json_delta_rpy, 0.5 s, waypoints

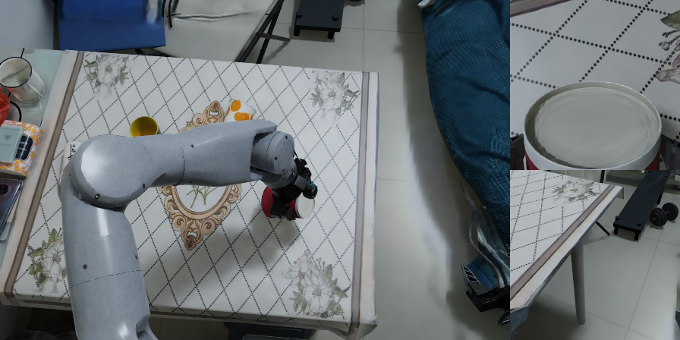R 258 -404 209, 78 29 -55, 36 -93 2, 81. L 376 -33 107, -13 -37 -92, -93 35 -1, 70. Camera 92 44 1095, 34 3 -94, 8 -100 0

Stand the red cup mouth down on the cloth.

{"left": {"position": {"x": -57.4, "y": -27.8, "z": 4.6}, "rotation": {"roll": -27.6, "pitch": 10.2, "yaw": -2.3}, "grip": 0.77}}
